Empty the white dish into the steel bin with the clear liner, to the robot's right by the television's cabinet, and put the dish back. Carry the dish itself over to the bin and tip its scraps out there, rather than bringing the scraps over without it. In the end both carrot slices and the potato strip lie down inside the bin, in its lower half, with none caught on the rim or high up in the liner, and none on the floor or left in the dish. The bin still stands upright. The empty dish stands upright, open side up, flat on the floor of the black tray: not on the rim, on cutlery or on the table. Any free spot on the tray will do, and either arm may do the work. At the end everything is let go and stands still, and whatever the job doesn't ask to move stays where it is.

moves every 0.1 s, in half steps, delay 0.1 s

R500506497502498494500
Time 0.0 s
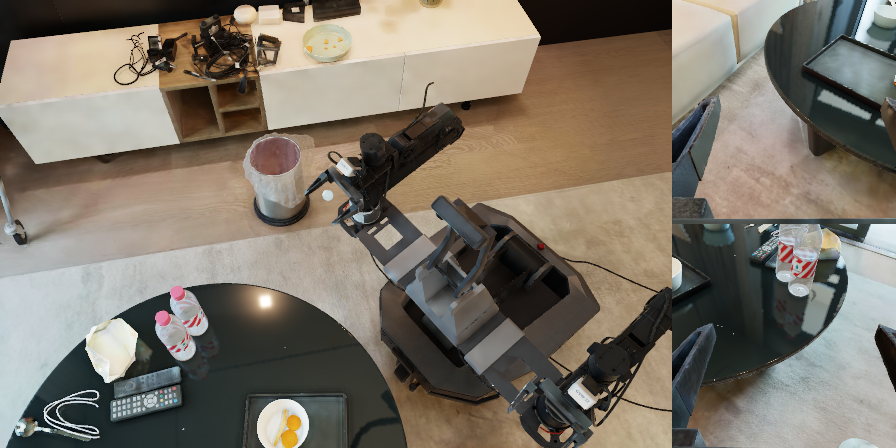C558 R489757424424519438436492577100 L589753294422517440439495579101

R499512494506498489500
R495516484514494475500
R491514476517492465500
R478502453522488454489
R468492433527484448489
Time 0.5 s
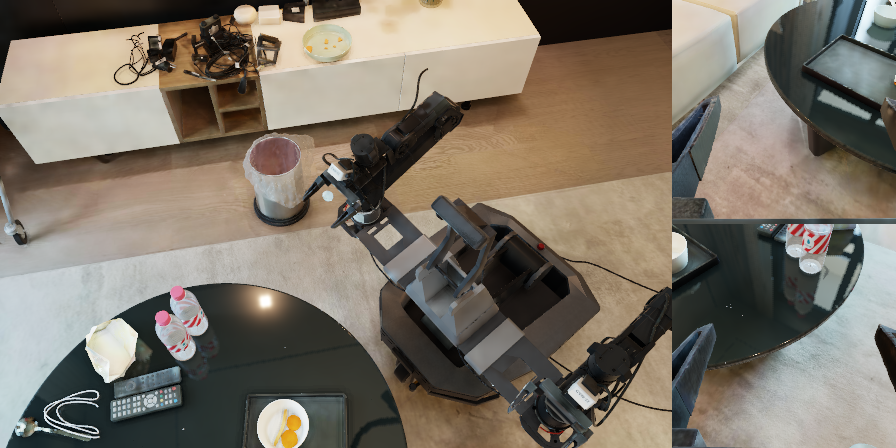C558 R488759420431536437432498574098 L589753294422517440439495579101

R448486413526488449479
R440486394523486457484
R440498378521484463479
R435508375517488468486
R440524368513488473482
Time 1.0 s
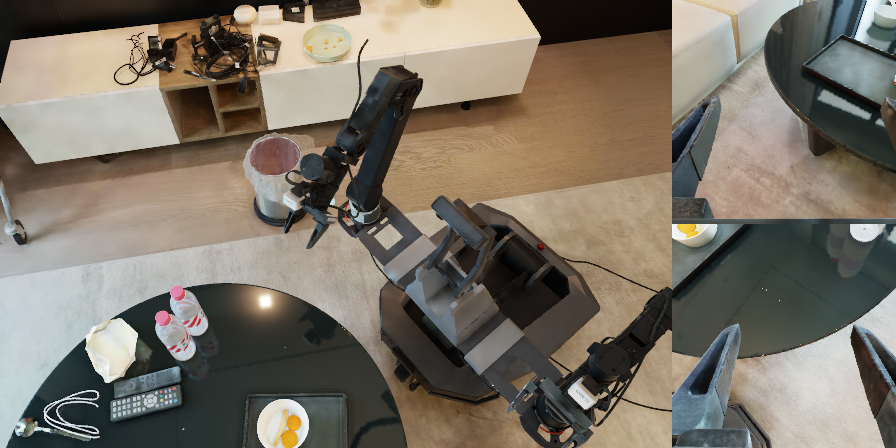C558 R475755398456566440427512567066 L589753294422517440439495579101

R442534368513490477488
R451548367511490479484
R455556368510490480489
R464568369508492483485
R470576371507492485490
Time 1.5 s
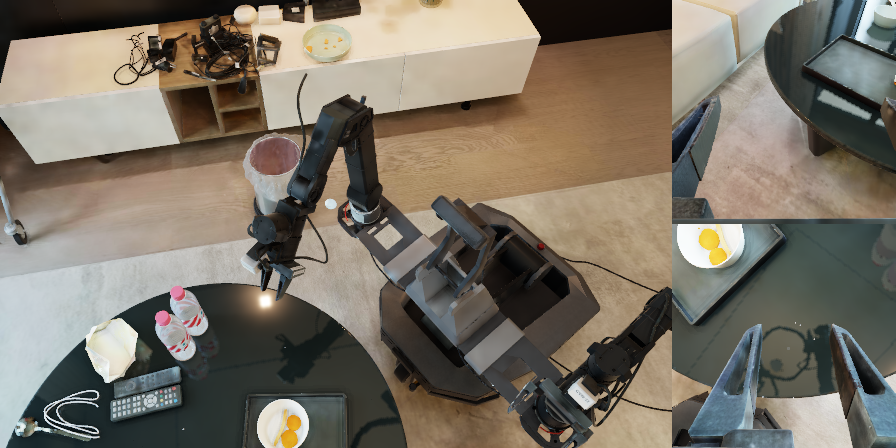C558 R462763366472577443425520563039 L589753294422517440439495579101

R479586376507492485492
R484590379505492486500
R494592392506492489500
R499590403504494491500
R505580421503494492500
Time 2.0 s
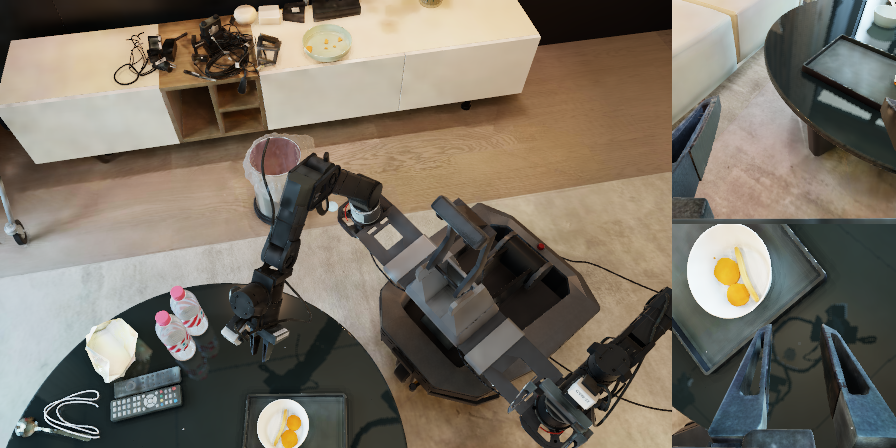C558 R457781338483581444425526560029 L589753294422517440439495579101

R507574432503496492500
R509562449502496494500
R510552457501496496500
R509538472
R507526480
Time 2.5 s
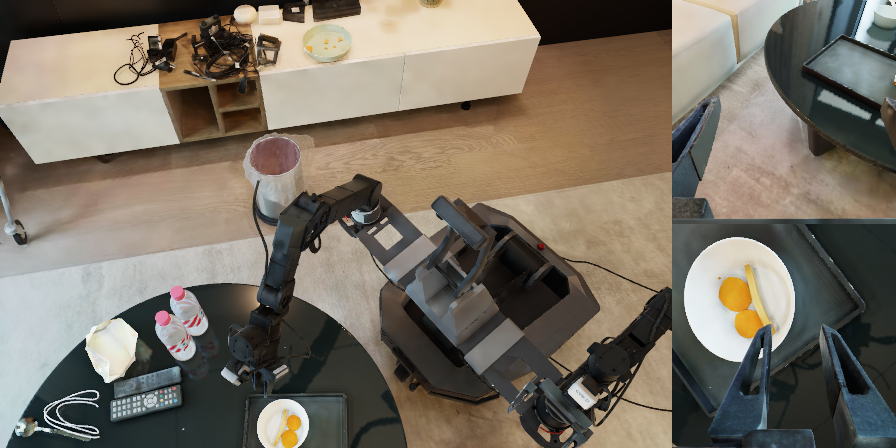C558 R458796324488582445424529559029 L589753294422517440439495579101

R504514491
R505508496
R504506498
R504506498
R504506498
R504506498
R504506498
R504506498
R504506498
R501504498
R501504498
R501504498
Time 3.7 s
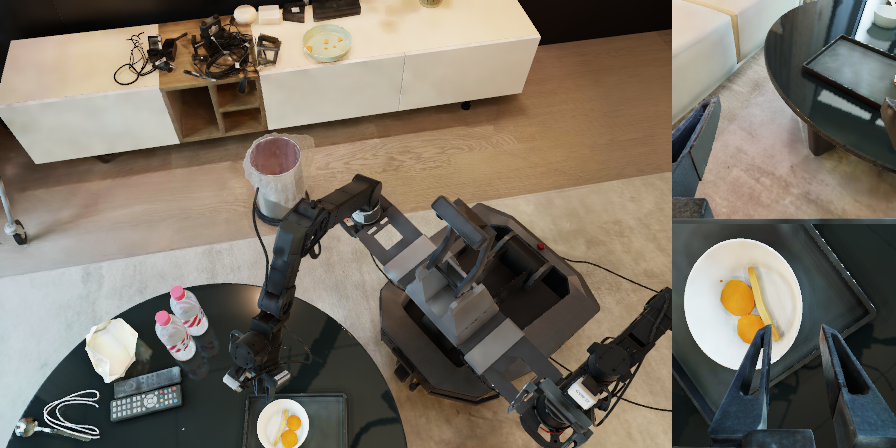C558 R458797323488582445424529559029 L589753294422517440439495579101

R503504500
R502504501
R502516497
R504526495
R503550482
R503568472
R502574471
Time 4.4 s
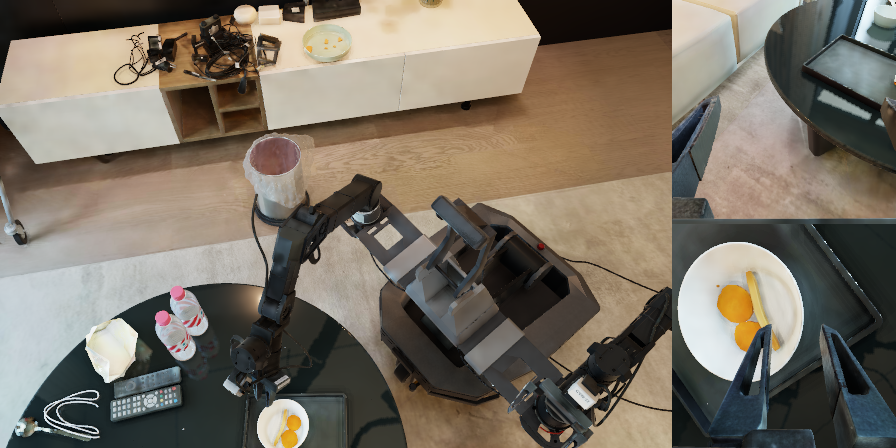C558 R458802320488582444424529559029 L589753294422517440439495579101

R501570478
R498548486
R499532492
R499518494500498500471
R501512496500498500471
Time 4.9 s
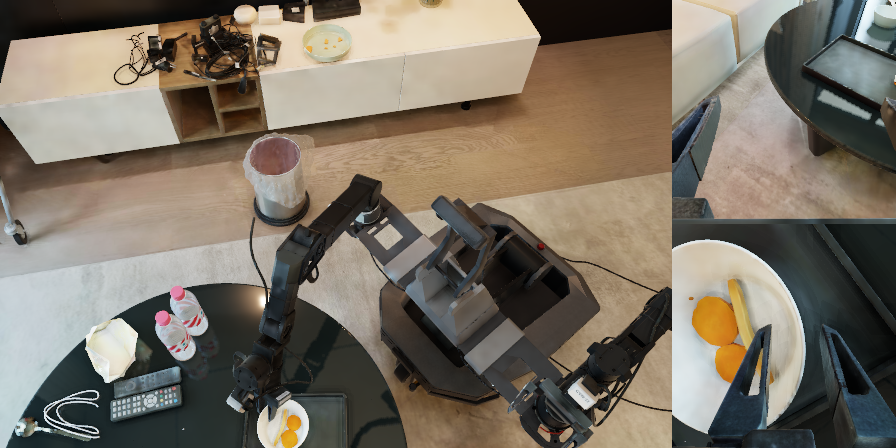C558 R458814316489583445424529558015 L589753294422517440439495579101

R500508497500500500486
R500506500
R502508501
R502508501
R502506501
